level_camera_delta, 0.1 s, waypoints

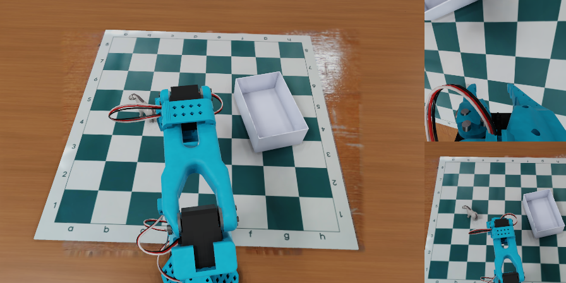R -31 390 266, -5 95 31, -5 30 -95, 39. Camera 476, 1 84 54, 100 -2 0

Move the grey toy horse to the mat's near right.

R499500514493529508499
